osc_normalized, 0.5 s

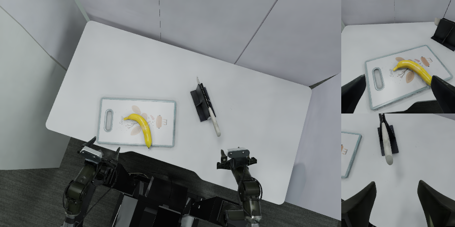R 245 -193 218, 55 30 -78, 45 -89 -2, 61. L 110 289 235, 83 -6 -55, -8 -100 -2, 100. Camera 127 20 1437, 15 5 -99, 32 -95 0

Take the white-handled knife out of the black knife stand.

[0.310, 0.264, -0.186, -0.055, 0.104, 0.124, -0.21, 0.000, 0.000, 0.000, 0.000, 0.000, 0.000, -1.00]
